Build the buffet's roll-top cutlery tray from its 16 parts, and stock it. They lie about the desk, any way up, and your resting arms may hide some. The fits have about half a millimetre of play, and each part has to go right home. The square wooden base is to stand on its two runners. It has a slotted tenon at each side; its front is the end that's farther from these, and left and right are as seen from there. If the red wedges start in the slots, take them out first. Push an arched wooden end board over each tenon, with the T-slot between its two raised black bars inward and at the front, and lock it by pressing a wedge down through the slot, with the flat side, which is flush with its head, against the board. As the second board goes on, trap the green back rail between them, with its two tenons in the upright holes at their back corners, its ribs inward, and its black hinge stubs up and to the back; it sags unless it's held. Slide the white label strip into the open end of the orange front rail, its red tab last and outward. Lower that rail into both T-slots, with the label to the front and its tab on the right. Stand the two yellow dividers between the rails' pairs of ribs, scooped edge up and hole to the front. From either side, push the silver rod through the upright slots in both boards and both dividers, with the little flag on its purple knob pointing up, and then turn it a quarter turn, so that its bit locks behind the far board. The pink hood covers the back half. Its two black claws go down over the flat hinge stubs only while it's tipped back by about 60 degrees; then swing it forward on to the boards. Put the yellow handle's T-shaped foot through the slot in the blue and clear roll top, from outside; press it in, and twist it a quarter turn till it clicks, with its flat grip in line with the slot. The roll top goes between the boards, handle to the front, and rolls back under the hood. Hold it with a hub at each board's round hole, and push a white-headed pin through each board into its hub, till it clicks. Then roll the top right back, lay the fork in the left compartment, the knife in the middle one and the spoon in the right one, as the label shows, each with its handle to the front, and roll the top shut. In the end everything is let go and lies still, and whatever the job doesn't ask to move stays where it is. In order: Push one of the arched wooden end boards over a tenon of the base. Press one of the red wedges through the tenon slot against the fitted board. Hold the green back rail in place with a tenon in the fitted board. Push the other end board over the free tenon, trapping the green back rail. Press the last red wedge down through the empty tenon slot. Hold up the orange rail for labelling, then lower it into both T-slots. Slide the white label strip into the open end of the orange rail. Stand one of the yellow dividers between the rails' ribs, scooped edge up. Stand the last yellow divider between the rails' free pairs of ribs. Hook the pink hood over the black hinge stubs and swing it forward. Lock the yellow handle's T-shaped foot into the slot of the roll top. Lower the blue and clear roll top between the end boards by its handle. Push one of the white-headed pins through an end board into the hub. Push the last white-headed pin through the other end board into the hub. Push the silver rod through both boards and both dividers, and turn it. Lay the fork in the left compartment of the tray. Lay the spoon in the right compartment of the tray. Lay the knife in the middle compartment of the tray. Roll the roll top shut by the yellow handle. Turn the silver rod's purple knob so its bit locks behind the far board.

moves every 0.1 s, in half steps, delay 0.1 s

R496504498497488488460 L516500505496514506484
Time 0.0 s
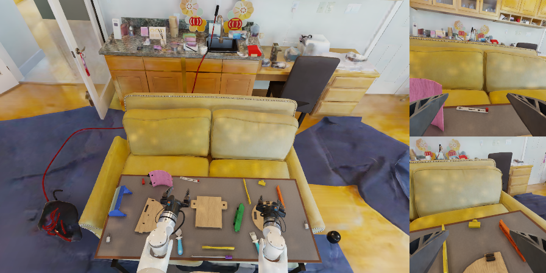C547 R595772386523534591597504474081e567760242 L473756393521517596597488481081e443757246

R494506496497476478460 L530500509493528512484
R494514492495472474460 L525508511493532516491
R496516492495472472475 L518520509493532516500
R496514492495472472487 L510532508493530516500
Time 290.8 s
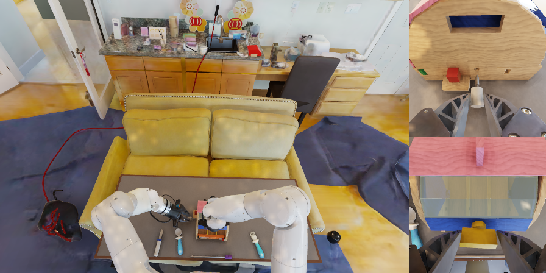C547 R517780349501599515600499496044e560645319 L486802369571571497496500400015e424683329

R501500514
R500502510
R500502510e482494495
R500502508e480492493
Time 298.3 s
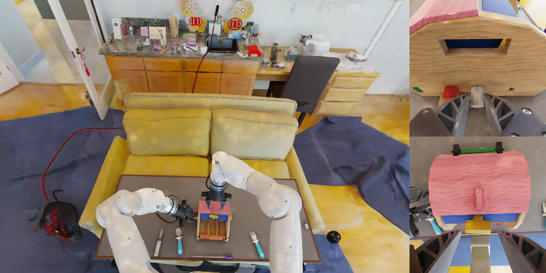C547 R520765366496596473599501488043e566662329 L495801369572569497496501400015e427683331

R558500495500538498500e567488483
R560498493500538498500e567490481
R558498493500536500500
R556498493500536500500
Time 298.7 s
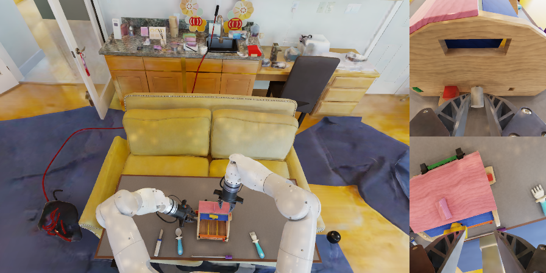C547 R533765365490596475592500460036e579659326 L495801369572569497496501400015e427683331

R560500493500538498500
R560500495500538498500
R558498495500538500500
R558498495500538500500
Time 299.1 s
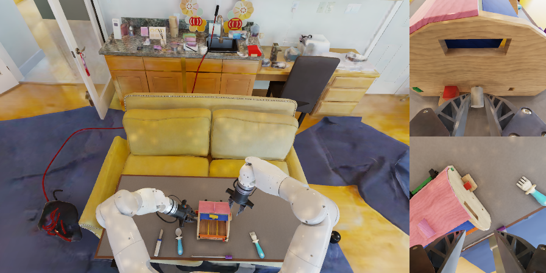C547 R544765365484596479577499436036e589656320 L495801369572569497496501400015e427683331

R558498495500538500500
R558500495498538498500
R558500495498538498500
R558500495500538500500
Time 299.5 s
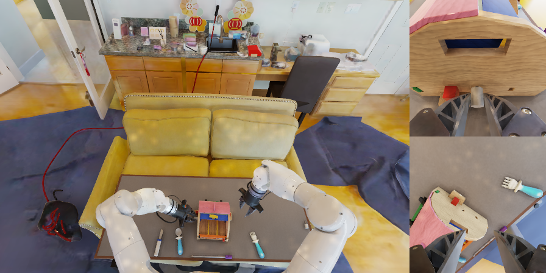C547 R556765364479596483556498417036e598655313 L495801369572569497496501400015e427683331

R560498495502538500500
R558498495500538498500
R558498495500538498500
R558500495500538500500e542508458
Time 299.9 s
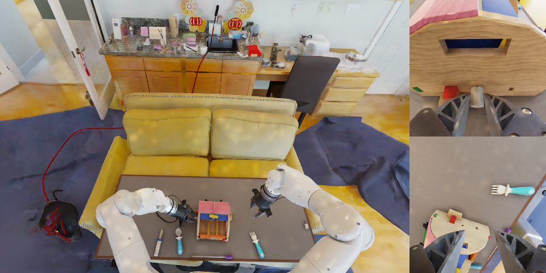C547 R568765363476596490531497405036e606654306 L495801369572569497496501400015e427683331

R558500495500538500500e542510456
R532500497500522500500
R528498499500518500500
R534498498500522500500
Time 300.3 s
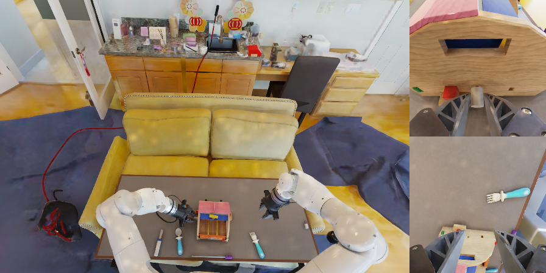C547 R578765362474597495509497400036e612656299 L495801369572569497496501400015e427683331

R538500498502524498500
R520498499502514500500
R514498499500510500500
R518500499500512500500
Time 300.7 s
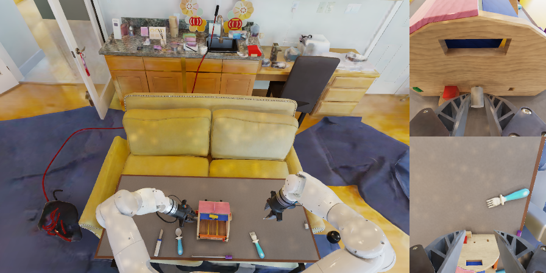C547 R583765362474597498496497400036e615656295 L495801369572569497496501400015e427683331

R520500499500512500500
R516498499500510500500
R514498501500510500500
R516498501502510500500
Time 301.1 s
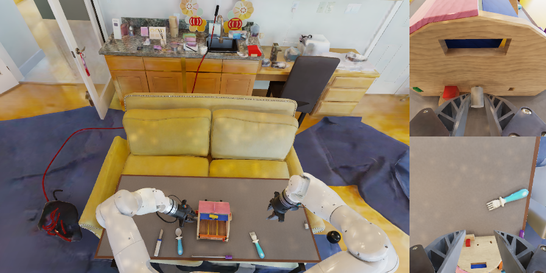C547 R586765362474597500488496401036e617656293 L495801369572569497496501400015e427683331

R518500501502510498500
R510500500
hold
hold
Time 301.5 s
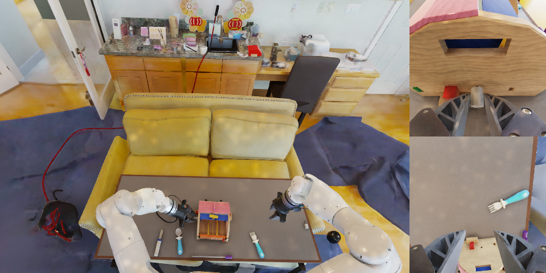C547 R589765362475597501483497401036e618657291 L495801369572569497496501400015e427683331

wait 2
R524500499500516500500
R548500498500534500500
R560500495500540500500
R558498495500538500500
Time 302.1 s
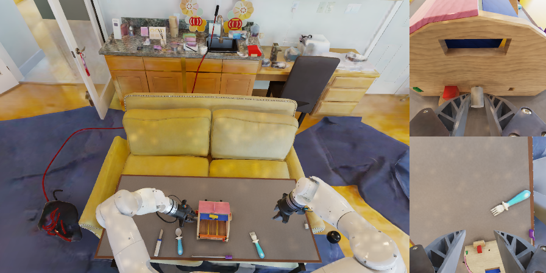C547 R595765362476597505468497405036e620657288 L495801369572569498496501400015e427683331

R558498497500538500500
R558498499500538498500
R558500499500538498500
R558500497500538500500
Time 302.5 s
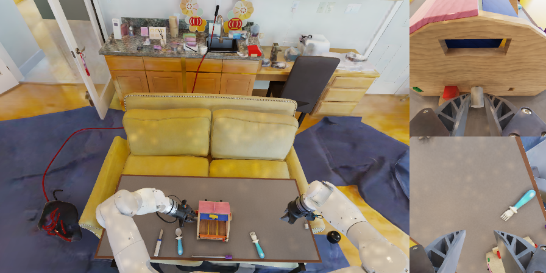C547 R607765361479597511443497418036e623660281 L495801369572569498496501400015e427683331

R560500497500538500500
R562498497500538498500
R560500497502538498500
R558504499502538498500
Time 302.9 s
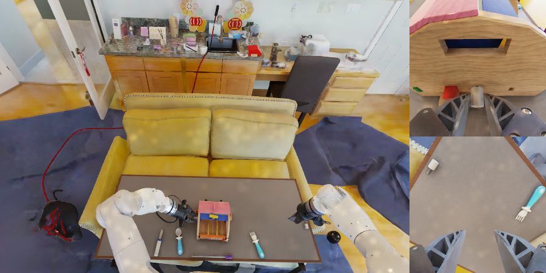C547 R619765360484597516422497437036e626662275 L495801369572569498496501400015e427683331

R558510497500538500500e504504490
R558514497500538500500e500500496
R560522495498540498500
R554526498500538498500
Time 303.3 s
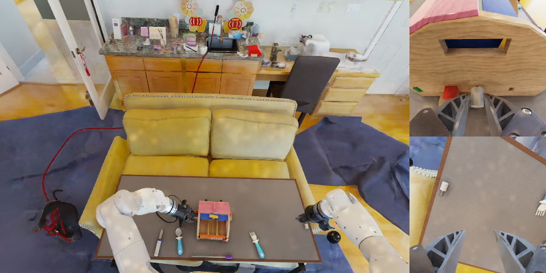C547 R631768359489597520408498462036e627664273 L495801369572569498496501400015e427683331

R548534498500538498500
R544536498500538498500e501504512
R536542500500538500500e495494522
R542548492498538496500
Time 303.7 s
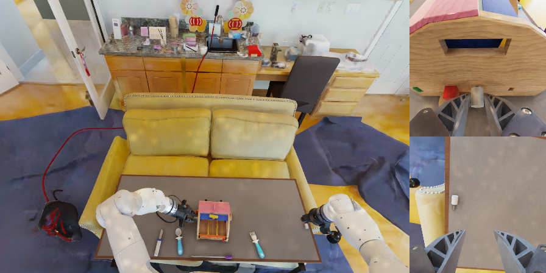C547 R640775359496597523401498489036e629669272 L495801369572569498496501400015e427683331

R534552492498538498500
R528550499500538500500e499512524
R526548501500536500500e494500534
R530546495498532496500
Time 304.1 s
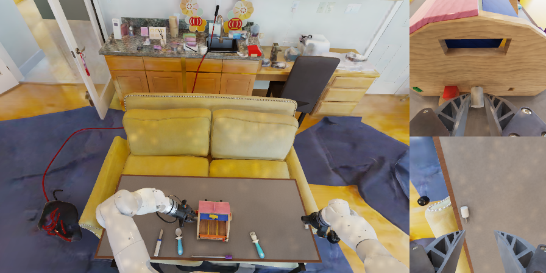C547 R646785359503597523402498518036e629672276 L495801369572569498496501400015e427683331

R520534497498522498500
R510526502500512500500
R510524504500508500500
R508524502500508500500e495500524
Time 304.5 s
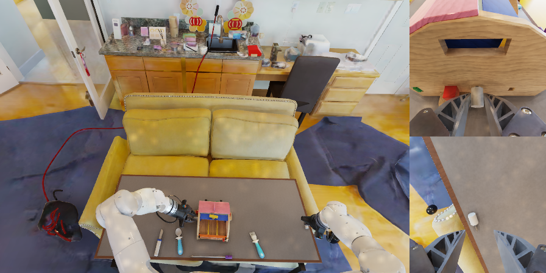C547 R650792359507597521405499532036e629674280 L495801369572569498496501400015e427683331

R508518502500506498500e493498522
R506514502498504498500
R506516502500504500500
R506514506500504498500
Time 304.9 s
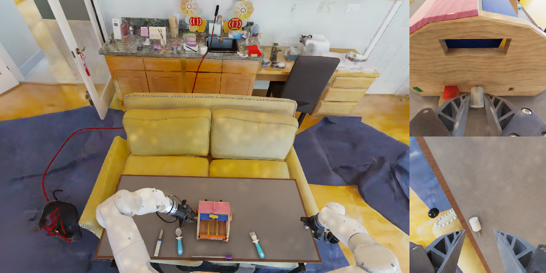C547 R651796359508598521407500536036e628674283 L495801369572569498496501400015e427683331

R504514502500506500500
R504510504
R504504502
hold
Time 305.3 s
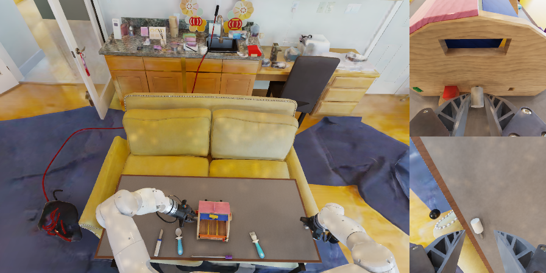C547 R652798359508598520408500539036e628676285 L495801369572569498496501400015e427683331

hold
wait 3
R500498502500516504500
R500498502502532508500
R504498500502536508500
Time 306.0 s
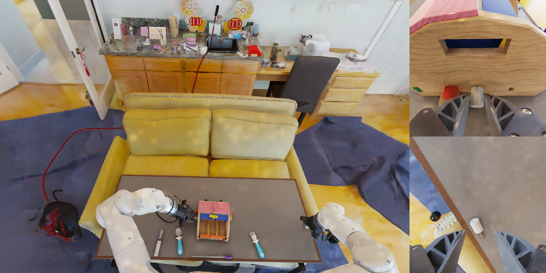C547 R652798359508598520411498546036e628676285 L495801369572569498496501400015e427683331

R504500496500538508500
R502500498502538508500
R502500498502538508500
R500500496500538510500
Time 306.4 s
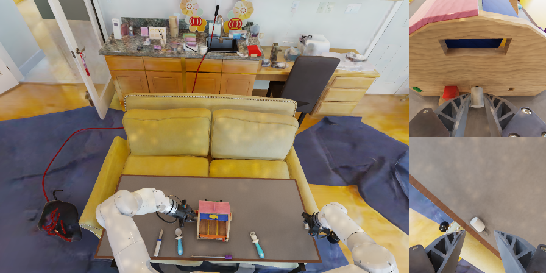C547 R652797359508598520428492569036e628677284 L495801369572569498496501400015e427683331

R502498500502536510500
R504500498502536510500
R502500496500538510500
R502500498500538508500
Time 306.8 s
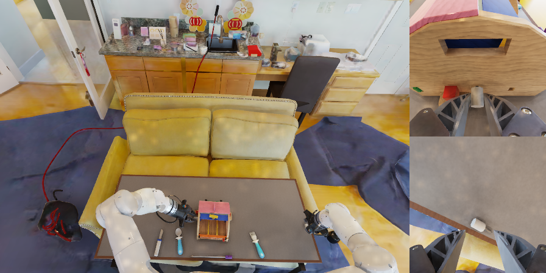C547 R652797359506598520450486585036e629678283 L495801369572569498496501400015e427683331

R502500496500538508500
R502500496502538510500e507516488
R502500498502538510500e507518486
R500502498500538510500
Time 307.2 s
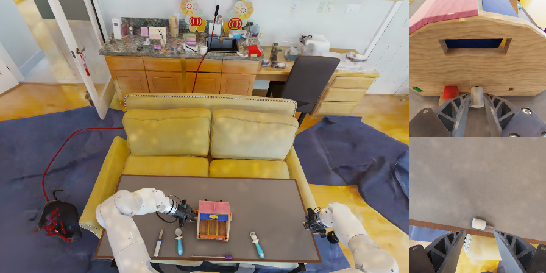C547 R652796359505598520477482596036e630679282 L495801369572569498496501400015e427683331

R500500498500536510500
R502500496502536510500
R502500496502538510500
R500498498502538510500
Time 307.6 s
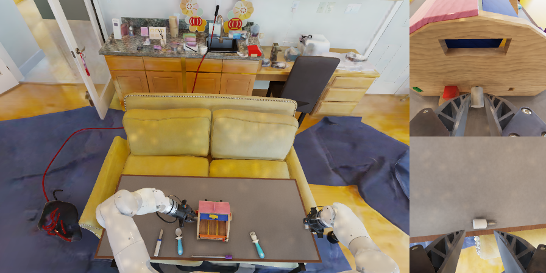C547 R652796359503598520505480598036e630681281 L495801369572569498496501400015e427683331

R500498500502536508500
R502500496500536510500
R498500498500538510500
R502500498500538510500
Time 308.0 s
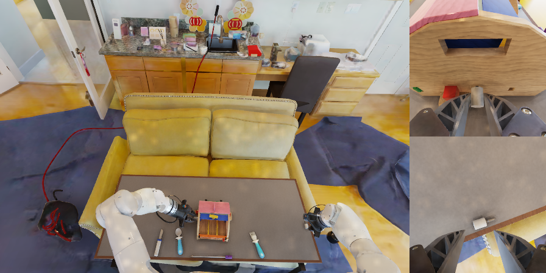C547 R652796359502598521533480592036e631683279 L495801369572569498496501400015e427683331

R500500498502536510500e505518486
R502500496502538510500e505518484
R496502496502538510500
R498500500502536510500
